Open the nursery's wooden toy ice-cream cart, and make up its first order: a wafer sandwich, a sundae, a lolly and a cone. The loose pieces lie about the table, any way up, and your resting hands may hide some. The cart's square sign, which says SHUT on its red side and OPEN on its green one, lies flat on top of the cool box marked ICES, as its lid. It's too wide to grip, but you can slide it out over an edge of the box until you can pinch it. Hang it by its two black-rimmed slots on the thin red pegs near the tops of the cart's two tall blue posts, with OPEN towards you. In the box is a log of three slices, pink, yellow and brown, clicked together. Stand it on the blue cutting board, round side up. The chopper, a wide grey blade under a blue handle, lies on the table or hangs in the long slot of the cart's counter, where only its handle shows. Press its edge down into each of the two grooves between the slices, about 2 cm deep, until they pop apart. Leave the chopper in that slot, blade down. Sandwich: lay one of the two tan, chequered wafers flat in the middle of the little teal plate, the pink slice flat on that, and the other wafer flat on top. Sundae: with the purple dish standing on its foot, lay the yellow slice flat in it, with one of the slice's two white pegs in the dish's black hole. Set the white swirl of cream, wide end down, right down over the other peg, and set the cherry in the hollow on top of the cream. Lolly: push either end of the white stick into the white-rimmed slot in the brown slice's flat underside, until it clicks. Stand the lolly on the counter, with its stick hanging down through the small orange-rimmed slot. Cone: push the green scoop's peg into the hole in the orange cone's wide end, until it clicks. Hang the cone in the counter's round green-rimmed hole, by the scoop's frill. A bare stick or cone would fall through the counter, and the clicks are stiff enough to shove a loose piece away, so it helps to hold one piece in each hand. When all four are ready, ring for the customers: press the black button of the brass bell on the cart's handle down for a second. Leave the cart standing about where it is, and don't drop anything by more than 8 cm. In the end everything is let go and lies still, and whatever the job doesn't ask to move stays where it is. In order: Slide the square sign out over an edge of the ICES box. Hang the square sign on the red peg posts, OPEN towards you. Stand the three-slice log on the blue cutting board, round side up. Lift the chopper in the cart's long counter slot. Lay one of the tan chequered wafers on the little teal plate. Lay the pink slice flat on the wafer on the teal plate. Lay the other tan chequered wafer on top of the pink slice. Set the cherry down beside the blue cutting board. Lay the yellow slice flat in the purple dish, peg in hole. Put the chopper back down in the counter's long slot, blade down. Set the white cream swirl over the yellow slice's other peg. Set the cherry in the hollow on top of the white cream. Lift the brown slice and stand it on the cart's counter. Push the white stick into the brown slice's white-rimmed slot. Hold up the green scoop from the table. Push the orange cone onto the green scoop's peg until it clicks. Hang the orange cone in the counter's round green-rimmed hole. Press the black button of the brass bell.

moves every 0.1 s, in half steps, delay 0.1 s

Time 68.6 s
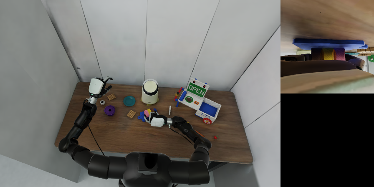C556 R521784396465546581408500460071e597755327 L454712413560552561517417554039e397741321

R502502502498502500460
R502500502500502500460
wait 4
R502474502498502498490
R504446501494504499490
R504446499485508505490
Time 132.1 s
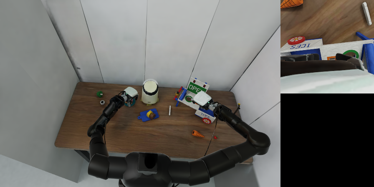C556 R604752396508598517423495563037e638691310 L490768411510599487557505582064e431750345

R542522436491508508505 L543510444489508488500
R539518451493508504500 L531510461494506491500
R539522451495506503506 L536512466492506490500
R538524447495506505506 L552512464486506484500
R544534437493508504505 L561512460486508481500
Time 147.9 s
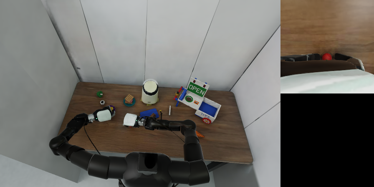C556 R485790373499600503400499508032e576740349 L443778395508568573600492497043e390730318

L497494507492498500490
L499498506
L500502508
L499502506
L499498504
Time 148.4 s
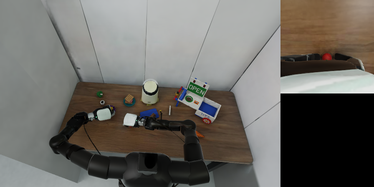C556 R485790373499600503400499508032e576740349 L442778396507571570600492498043e390729319

L501498504
L501498504
L501498504
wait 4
L500498500502500500514
hold
hold
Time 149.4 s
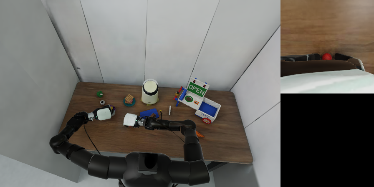C556 R485790373499600503400499508032e576740349 L442778396507571570600492498043e390729320

L500500500500500500494
L500500500500500500494
hold
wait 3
L500500500500500500505
L500500500500500500505
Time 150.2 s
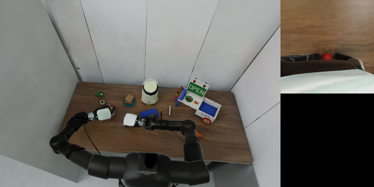C556 R485790373499600503400499508032e576740349 L442778396507571570600492498044e390729320

hold
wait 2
L500500500500500500511
L500500500500500500511
L500500500500500500508
L500500500500500500505
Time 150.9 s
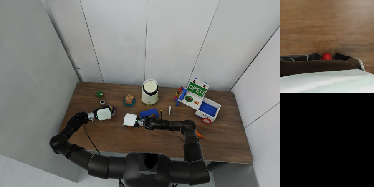C556 R485790373499600503400499508032e576740349 L442778396507571570600492498048e390728320

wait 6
R504470501 L496482499500500500507
R507442503 L491462496500500500507
R526434515509506504500 L484452499498494500506
R548440533518514506500 L479446508498486500505
R555462527515514503500 L486456509498486500500
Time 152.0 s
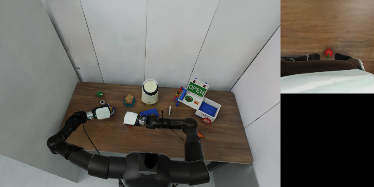C556 R487781374498600506401498510032e579737350 L441773396505572569600492501052e388725318

R558474524515512503500e554516474 L490474508498482498505
R563476526517514504500e556526464 L490488512496478499505
R569478526515516505500 L490494512494474499500e493482495
R548490514509510502500 L495498503496484499500e494482499
R547486519511512502500e533520471 L495498503496486501500
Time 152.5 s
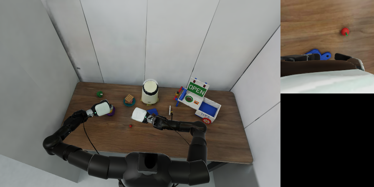C556 R501775380498598521402493521032e591738345 L439768399494575566598491519052e386721316

R556478525516514501500e538524465 L492496512496480499500
R565476525516514501500 L492492518496474499500
R546490515508510500500 L496494511498484498500
R546488517510510498500e525514474 L500494510500486498500
R556480525516512497500e528516469 L497498513497478497500
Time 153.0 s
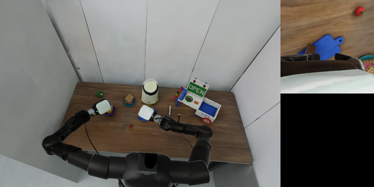C556 R513770386501594533405491529032e599741339 L437767402484577562593492535052e385720316

R565476527518514496500 L495498515495474497500
R547488519509510496500 L502500508495486497500
R545488517509510494500 L502500510497486497505
R556480525515512493500e524506477 L495500515495478497505
R564474529517512492500e527506472 L496500517495474497500
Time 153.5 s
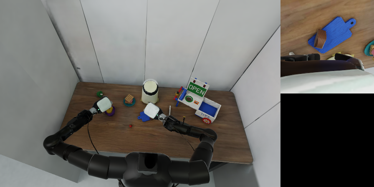C556 R524766392508590544407490536032e604742335 L436768405474580555586492551053e386722317

R572478530514514489500 L498502519495474497500
R572478530516514486500 L498502521497474497500
R570476530516514486500 L498502521497474497500
R570476532515514485500 L498506519495476497500
R571476534515514483500 L498508519495476497500
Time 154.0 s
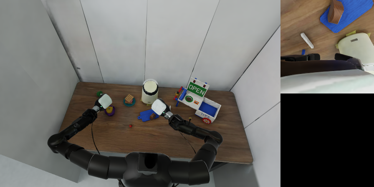C556 R539760399521581554411493546032e610740331 L434770410463582544572495570053e389726320

R568476532513512483500e522490487 L498510519495474497500
R547484521508508490500e514498489 L501504514497484497500
R541486520509508492500 L499508516497482497500
R541490518508508490500 L492512520497474497500
R541490518508508488500 L492516520497474497500e532542518
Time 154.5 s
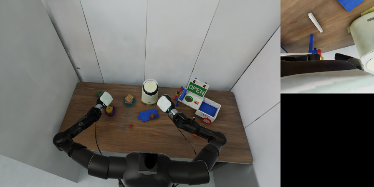C556 R551755405533573560415496552032e614738329 L433772414458584533557497582053e393731324

R524494509505504493500 L501506512500488498500e522534508
R511498504 L498510511498486498500
R504500501 L492520510494480499500
L494520511495480497500
L501510514498484498500e529532512
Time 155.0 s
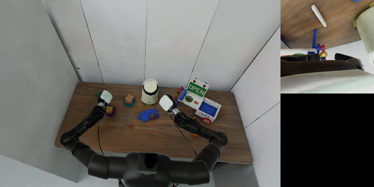C556 R555754406537571560416498554032e615737328 L431776417454586523543499590053e399737328

L498504511498490500500e524528505
L500508508497490497500
L495514505498486498500
L493516506496484499500
L499510506498490498500
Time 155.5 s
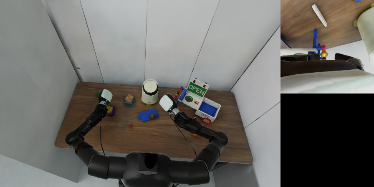C556 R555754406538570560416498554032e616737328 L431778420452586516533500594053e404742330

L499502506e515516503
L499498504e510514500
hold
L497504497
L497504497
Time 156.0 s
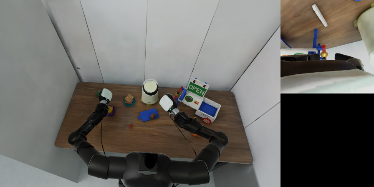C556 R555754406538570560416498554032e616737328 L431777421453587515530499595053e407744331

L498502498
hold
hold
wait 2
R523500511
R546500523498498500500
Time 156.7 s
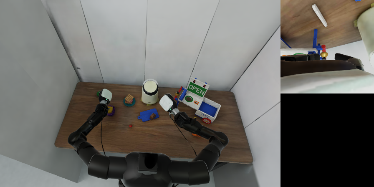C556 R555754407537570561416498554032e616736328 L431778421453587515530500595053e407744331

R568502532
R577500537
R577498537
R575500535
R573500534
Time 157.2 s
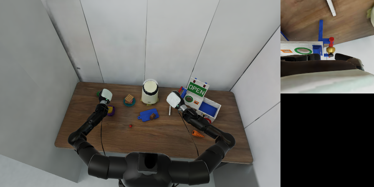C556 R569755414536571561415499552032e622731325 L431778421453587515530500595053e407744331

R562500530
R548498525
R528508518
R515518515
R508524510
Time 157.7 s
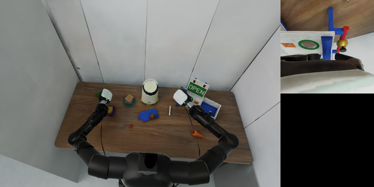C556 R581755419538570560416499554032e625728323 L431778421453587515530500595053e407744331

R506522507
R501516504
R501516504500500502496
R501516506
R501518506
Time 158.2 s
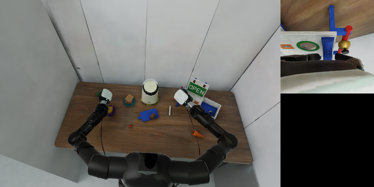C556 R582758421537570561415499553032e624729324 L431778421453587515530500595053e407744331

R501518506
R498510502500500502468
R498504500500502502468
R498500500500502502485
R498500500500500500485
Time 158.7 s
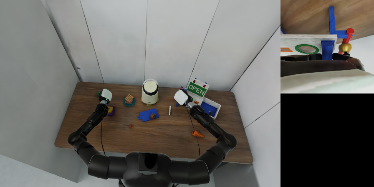C556 R583761422537570561416499553020e623730324 L431778421453587515530500595054e407744331

R498500500500500500485
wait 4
R500488500495500505490
R498476500490500508490
R502474500480500512490
R505474503476500513490
R507472505477500515490
R506472507477500515490
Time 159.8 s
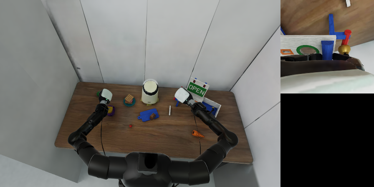C556 R582760421530583548416499554020e624726326 L431778421453587515530500595054e407745331

R504486509482500512490
R502500510488498509490
R502512508488498509490e496472517
R504516509488500509490e496468519
R506508507495500503490
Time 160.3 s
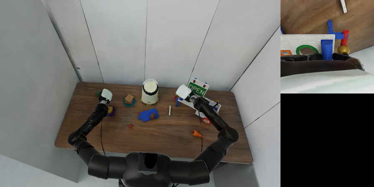C556 R582761422520592534416498554020e623721329 L431778421453587515530500595054e407745331

R506504507495500503490
R503504505493500506490
R504504507493500506490
R504506507493500506490e497474515
R503510505493500506490e495470515
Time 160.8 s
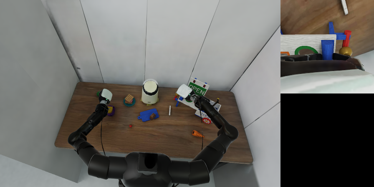C556 R583763423517595528416499554020e622719332 L431778421453587515530500595054e407745331

R508506507495500503490
R507500505
R503498503
hold
hold
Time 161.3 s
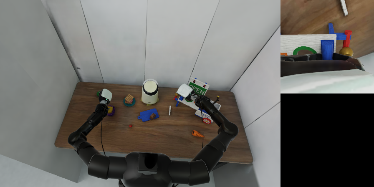C556 R584764424514596525416498555020e621715334 L431778421453587515530500595054e407745331

R500498500500500500517
R500498500500500500517
R500498500500500500513
R500498500500500500505
hold
hold
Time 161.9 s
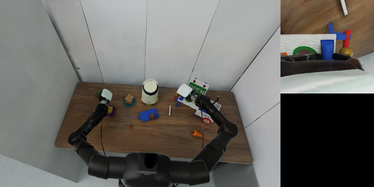C556 R584764424514596525416498555025e621715334 L431778421453587515530500595054e407745331

hold
R498480490
R498458482
R498446472 L498516500
R502448471 L496528501
R503458475e524456480 L494532499
R501468477e519458486 L495528497e512524489
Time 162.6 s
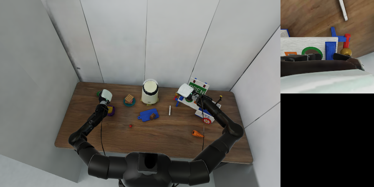C556 R583757418514596523416499554025e625711331 L430781421452587515530500595054e407746330

R504478489 L496516499e510520492
R502482489 L500514498
R500484490 L498510500
R502484489 L498508502
R502484491 L498508502
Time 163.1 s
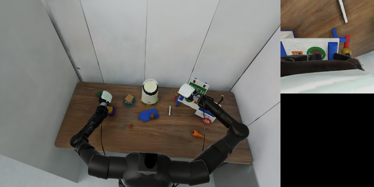C556 R583752415514596524416499554025e628705328 L429785421452587514530501596054e409749329

R502484491e507476492 L498508502
R502484491e507474492 L498508500
R502484491 L498508500
R501490496 L500504502500500500460
R502494500 L502502502500500500460e508508498
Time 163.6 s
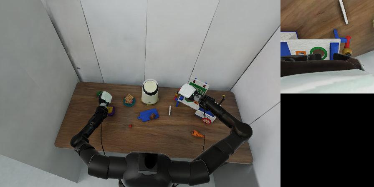C556 R583750412514596524416499554025e629701327 L429786421452587514530501596047e409749328

R500498502 L500498502500500500463e506508499
L502500500500500498469
L500500500500500500469
L500500500500500500469
hold
